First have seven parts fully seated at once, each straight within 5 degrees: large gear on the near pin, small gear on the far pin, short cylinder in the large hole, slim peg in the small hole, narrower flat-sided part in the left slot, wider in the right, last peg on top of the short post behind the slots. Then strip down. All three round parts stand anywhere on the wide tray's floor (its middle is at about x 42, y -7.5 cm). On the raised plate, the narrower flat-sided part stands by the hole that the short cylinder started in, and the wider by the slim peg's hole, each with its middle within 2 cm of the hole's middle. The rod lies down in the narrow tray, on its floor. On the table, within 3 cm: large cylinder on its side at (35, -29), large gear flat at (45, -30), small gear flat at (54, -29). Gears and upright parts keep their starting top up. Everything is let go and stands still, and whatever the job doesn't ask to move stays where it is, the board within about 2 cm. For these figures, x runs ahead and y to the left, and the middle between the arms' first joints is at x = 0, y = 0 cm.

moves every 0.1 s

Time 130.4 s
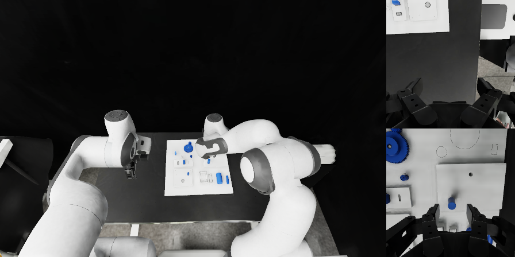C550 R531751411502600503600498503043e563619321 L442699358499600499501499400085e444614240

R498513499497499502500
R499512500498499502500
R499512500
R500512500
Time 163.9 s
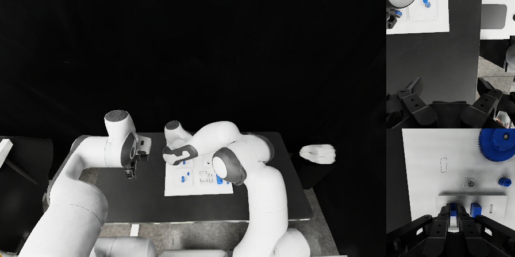C550 R484767410504600499600496506009e545637337 L442699358499600499501499400085e444614240

R502502499501502505491
R502502499501502505491
R502502499500502505491
R502502499500502504491
R502502499500502504491
R502501499500502504514
R502500499500502504511
R502499499500502504511
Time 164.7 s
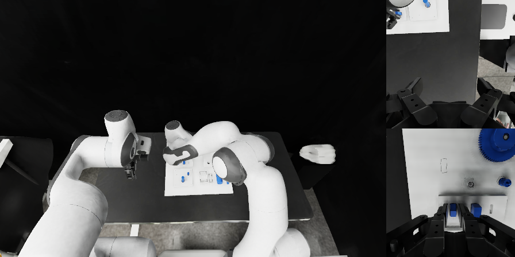C550 R484767410504600500600496506019e545637337 L442699358499600499501499400085e444614240

R502499498500502504500
R502496496500501504500
R501494494500501504500
R502488493500501503500
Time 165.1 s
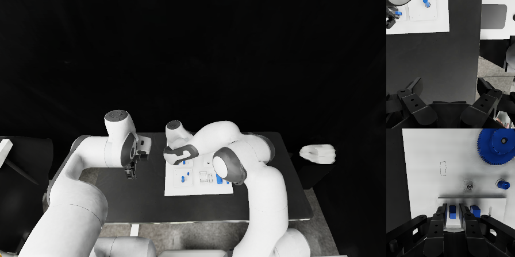C550 R484767411503600501600497506020e545637337 L442699358499600499501499400085e444614240

R502482492499501503500
R502473491499501503500
R503466491499502503500
R515467496499502502500
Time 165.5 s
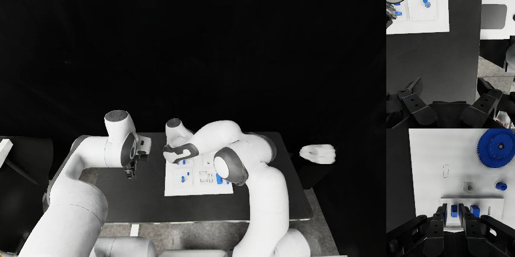C550 R483763412502600502600498506020e546635336 L442699358499600499501499400085e444614240

R528472501
R540481507498501502510
R545488509497501502510
R543493508497502502509
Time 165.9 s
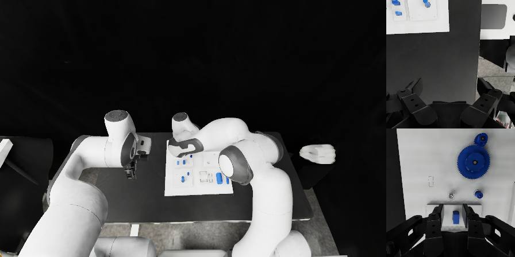C550 R492758418502600502600498506030e550633335 L442699358499600499501499400085e444614240

R535494503497502502500
R525498500498502502500
R518500497
R513503496
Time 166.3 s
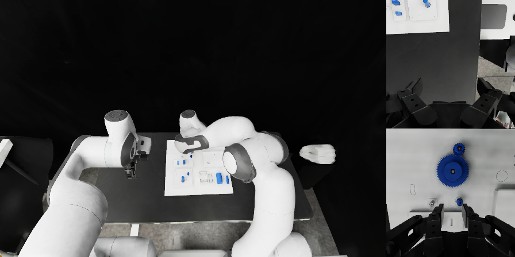C550 R500758422502600502600498506030e553633336 L442699358499600499501499400085e444614240

R511504496
R510505496
R509505496
R506507496
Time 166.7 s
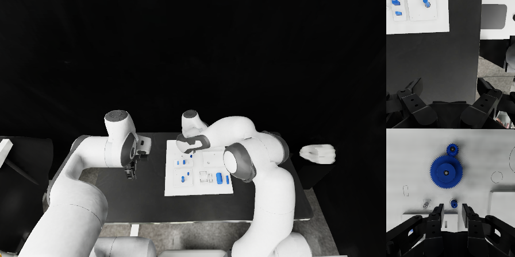C550 R503759423502600501600498506030e554633337 L442699358499600499501499400085e444614240

R504508496
R502510496
R501508497
R501505497
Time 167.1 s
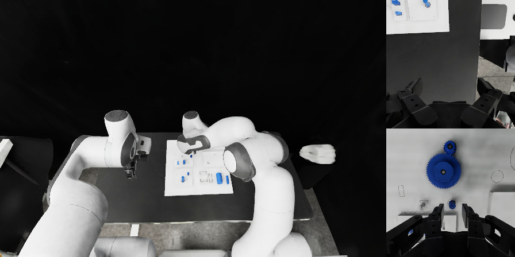C550 R504762423502600500600498505030e554634338 L442699358499600499501499400085e444614240

R500502498
R500500498
hold
hold
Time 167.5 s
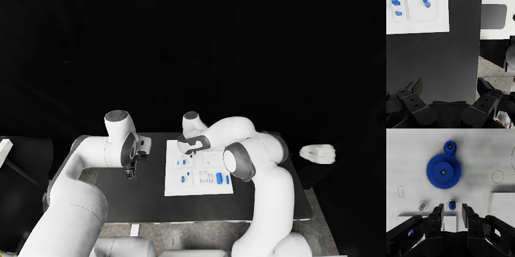C550 R504762423502600500600498505030e554635338 L442699358499600499501499400085e444614240

R500500497
R501500496
R501500496
R501499496
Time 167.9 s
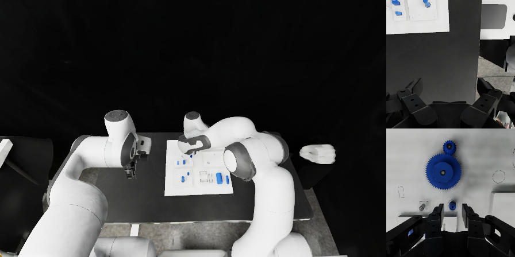C550 R504763423500600500600500504030e555635338 L442699358499600499501499400085e444614240

R500498497
R500497498
R500497498
R500497499
R500497498
R500497499
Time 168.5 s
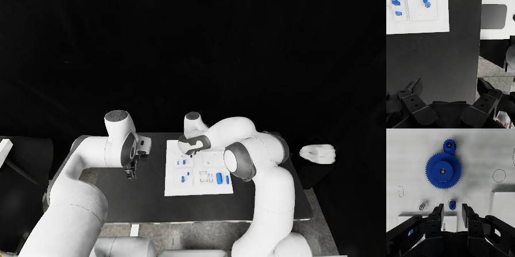C550 R504763422500600500600500504030e555634338 L442699358499600499501499400085e444614240

R500498499
hold
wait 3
R500505500
R500509500
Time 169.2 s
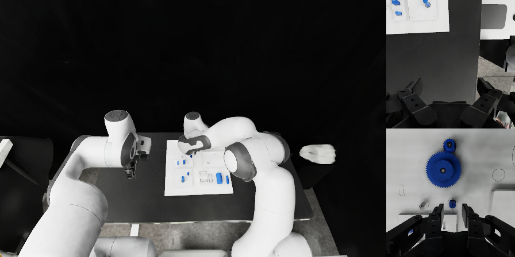C550 R504762422500600500600500505030e555634338 L442699358499600499501499400085e444614240

R500512500
R500513501
R499514502
R499515504
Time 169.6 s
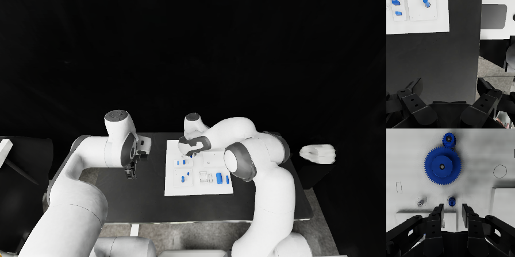C550 R504763421500600499600500505030e555634338 L442699358499600499501499400085e444614240

R499516505
R499517506
R499515507
R499513507
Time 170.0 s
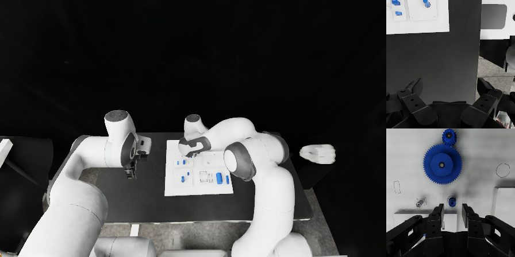C550 R504766420500600499600500505030e555635338 L442699358499600499501499400085e444614240

R499511507
R499509508
R499509508
R499508507
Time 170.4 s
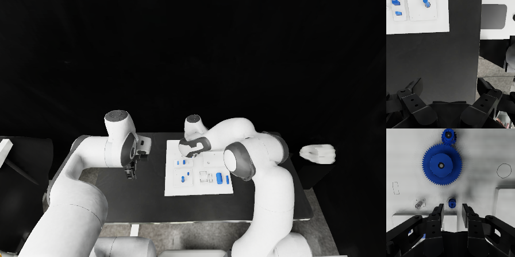C550 R504767420499600499600501504030e555635339 L442699358499600499501499400085e444614240

R499507507
R499504506
R498501505
R499499503
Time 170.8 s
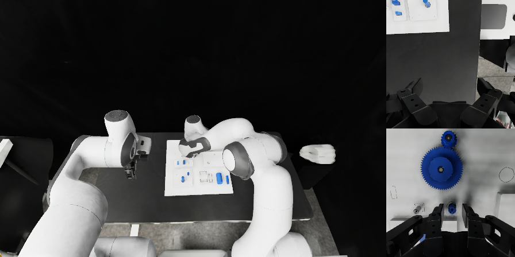C550 R504769422499600500600501505030e554637340 L442699358499600499501499400085e444614240

R499498501
hold
R501499498
R502499498
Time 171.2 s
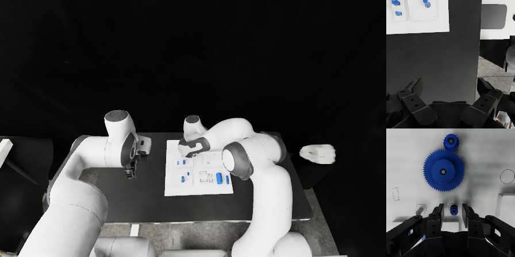C550 R503768422500600501600500505030e554637340 L442699358499600499501499400085e444614240

R502499498
R502499498
R502499498
R501499498
R501499498
R501499498
R501499498
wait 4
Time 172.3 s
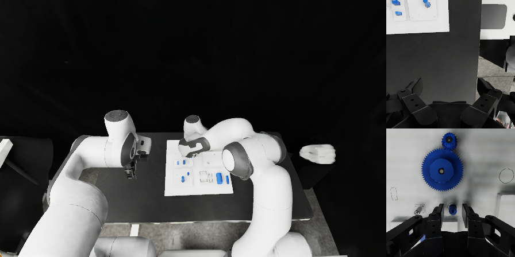C550 R504769422500600500600500504030e554637340 L442699358499600499501499400085e444614240

R500499499500500500471
R500499499500500500471
R500499499500500500472
R500499499500500500488
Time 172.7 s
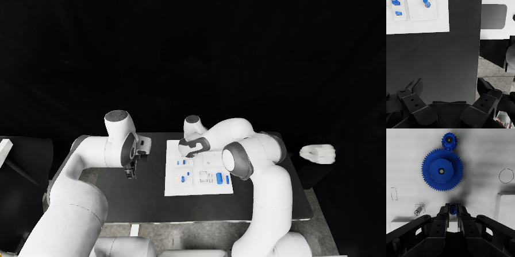C550 R504768422500600500600500504012e554637340 L442699358499600499501499400085e444614240

R500499499500500500489
R500499499500500500489
R500499499500500500489
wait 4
R500495499
R500492499
R500484499
R500477499
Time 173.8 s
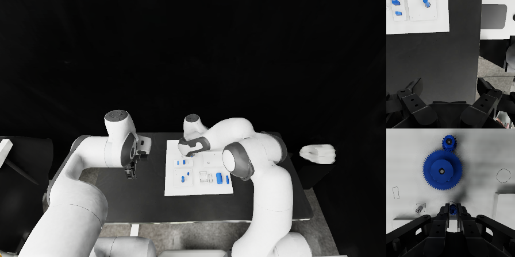C550 R504766422501600500600499505012e554636339 L442699358499600499501499400085e444614240

R493475497503500502490
R486476494505500504490
R479484491508500506490
R475493490510500507490
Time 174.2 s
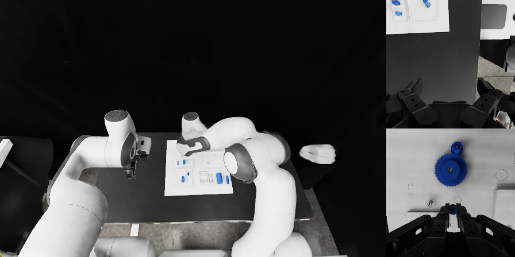C550 R500759421498600505600501505012e554632335 L442699358499600499501499400085e444614240

R477499491510501507490
R484502493508500505490
R488504496507500504490
R491505500506500503490
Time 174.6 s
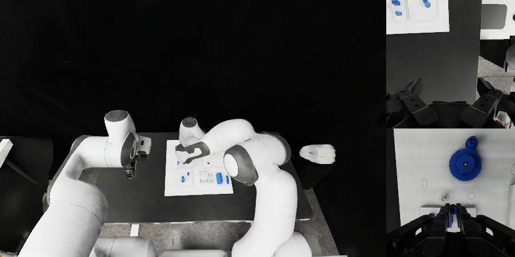C550 R495759418493599512600506505012e553630333 L442699358499600499501499400085e444614240

R492506502506500503490
R492506502506500503490
R493506502505500502490
R494508503504501502490
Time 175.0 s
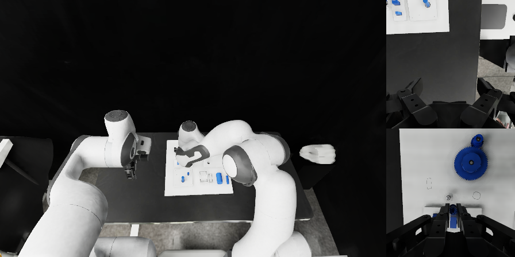C550 R493761417492598515600508505012e552630333 L442699358499600499501499400085e444614240

R496509504504501502490
R497508505503500502490
R498507506503500501490
R498506506
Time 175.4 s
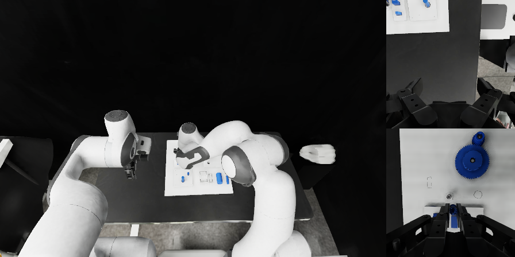C550 R492762416492598517600508505012e551630333 L442699358499600499501499400085e444614240

R498505507
R497505506
R497505506
R498505505
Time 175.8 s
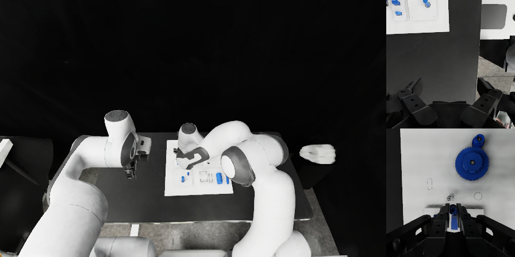C550 R492762417491598518600508505012e551630333 L442699358499600499501499400085e444614240

R498506504
R498505503
R499504502
R499501502
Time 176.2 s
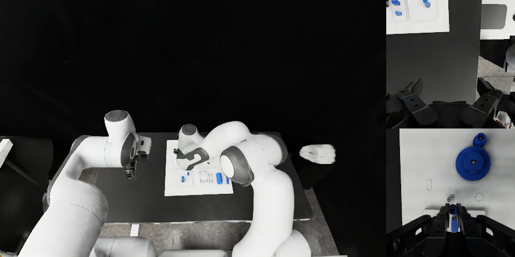C550 R492763417491598518599509505012e551631333 L442699358499600499501499400085e444614240

R499499503
R499498503
R499498503
R499499502
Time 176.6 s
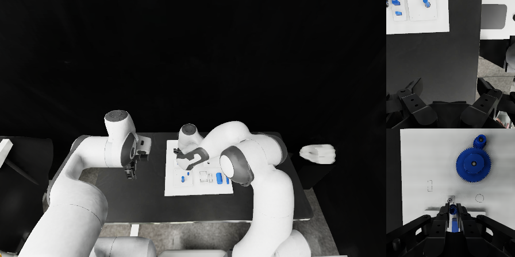C550 R492763418490598519599509505012e550631333 L442699358499600499501499400085e444614240

hold
hold
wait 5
R498499503
R496498507
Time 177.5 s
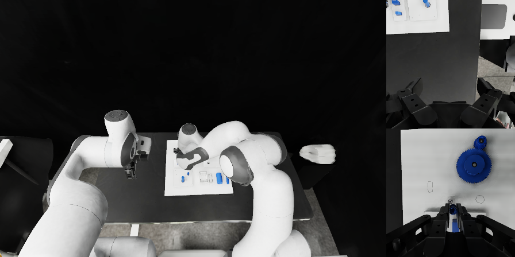C550 R491763418490598519599509505012e550631334 L442699358499600499501499400085e444614240

R496499507
R497500505
R498503502
R499504500
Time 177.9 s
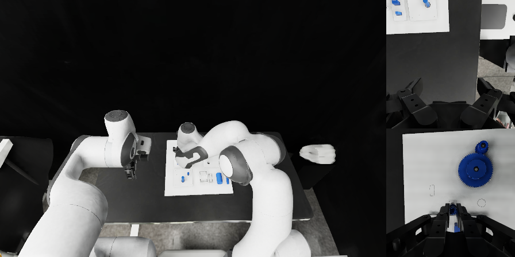C550 R491763420491598519600509505012e550632334 L442699358499600499501499400085e444614240

R499505500
R500505500
R500505500
R500504501
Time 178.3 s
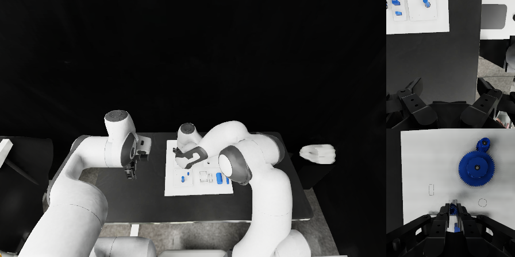C550 R490764420491598518600508505012e550633335 L442699358499600499501499400085e444614240

R500503502
R499502502
R499502503
R499502503
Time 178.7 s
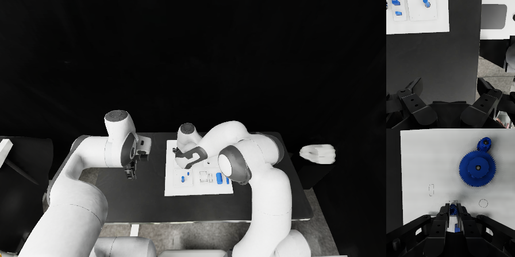C550 R490765420491598518599508505012e550633336 L442699358499600499501499400085e444614240

R500502503
R500502503
R500502502
R500502502
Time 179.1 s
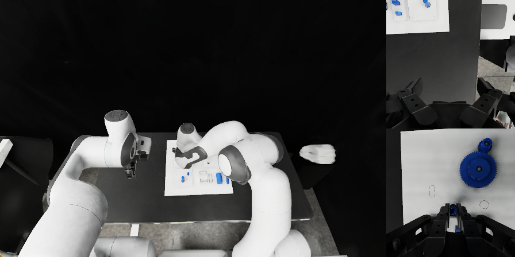C550 R490765420491598518599509505012e549634336 L442699358499600499501499400085e444614240

R500502501
hold
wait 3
R500501501
R500501501499500500490
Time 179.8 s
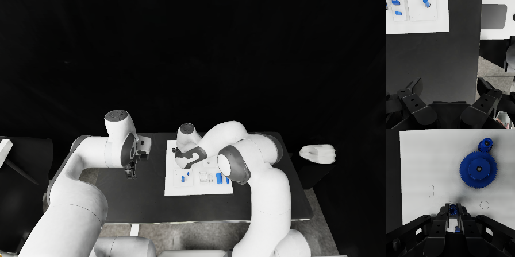C550 R490766420491598518600508505012e549634336 L442699358499600499501499400085e444614240

R500501501497500500490
R500501501495500498490
R500501501493500497490
R500501502491500497490
R500501502489500497490
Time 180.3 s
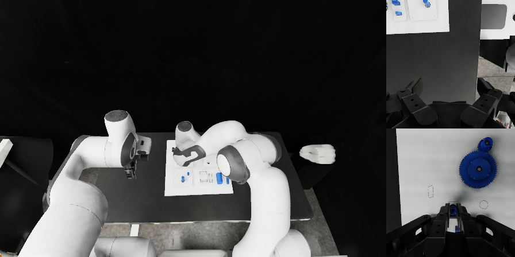C550 R490766421495599514600504504012e549635337 L442699358499600499501499400085e444614240

R500502502488500497490
R500502502488499497490
R500502502489499498490
R500502501490499499490
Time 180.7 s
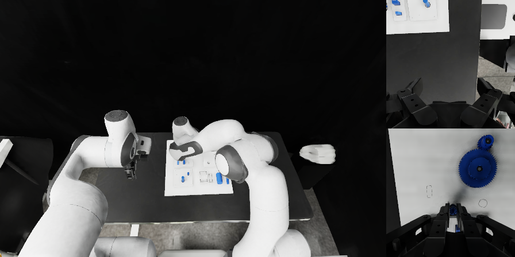C550 R490766421501600505600499503012e548638339 L442699358499600499501499400085e444614240

R500502501493499500490
R500503501495498501490
R500503501496498502490
R500503501497498503490
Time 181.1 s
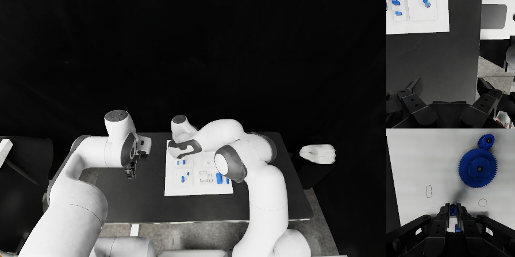C550 R490766421502600502600498503012e547639340 L442699358499600499501499400085e444614240

R500502500497498503490
R500502500497498503490
R500502500497499503490
R500502500498499502490
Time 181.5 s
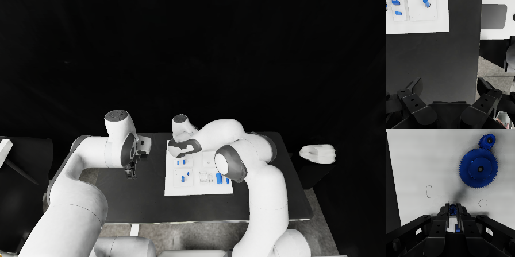C550 R490766421501600501600499503012e548639340 L442699358499600499501499400085e444614240

R500502500
R500502500
R500502500
R500501500499499501514
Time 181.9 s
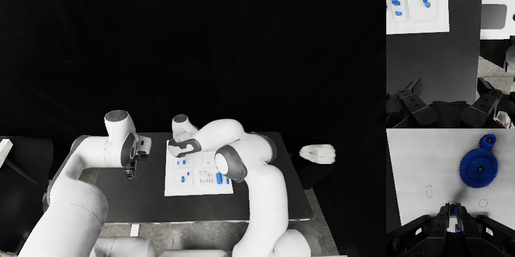C550 R490766421501600501600499503012e548639340 L442699358499600499501499400085e444614240

R500500500499499501511
R500499500499499501511
R500498500
R500494498
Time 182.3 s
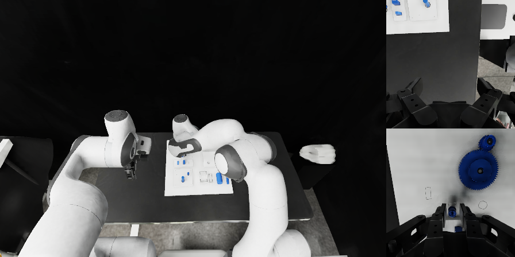C550 R490766422501600501600499504022e548640340 L442699358499600499501499400085e444614240

R499490497
R499484496
R500477494
R500469493
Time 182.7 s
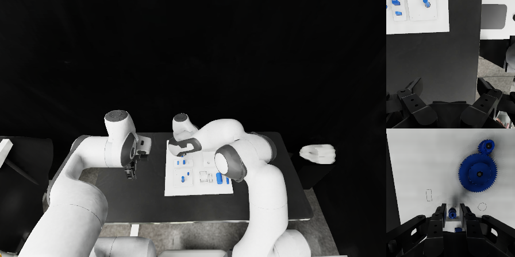C550 R490765423501600501600499504022e548639340 L442699358499600499501499400085e444614240

R500462491
R505464501
R511468511
R517477523498499500520
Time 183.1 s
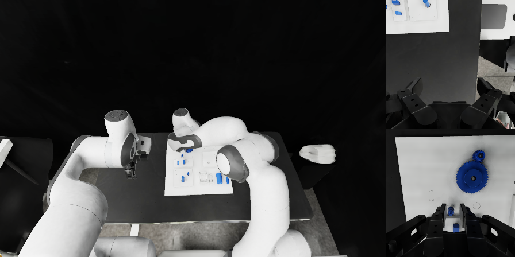C550 R491758426501600502600499504023e549638339 L442699358499600499501499400085e444614240

R520485532498499501520
R518492534498499501518
R516498538498499501505
R514501540
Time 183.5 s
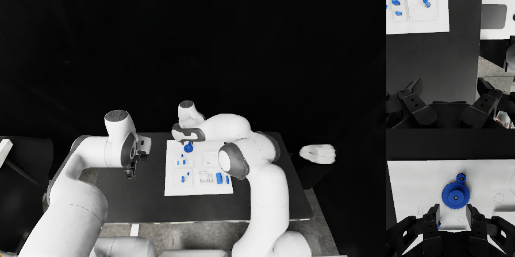C550 R498755437502600501600498504042e551641343 L442699358499600499501499400085e444614240

R510501536
R507504531
R505508526
R502506517
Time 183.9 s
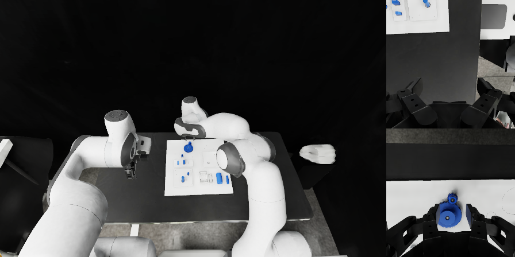C550 R502758447502600501600498504042e551649347 L442699358499600499501499400085e444614240

R499505509
R497504503
R496503499
R496502498
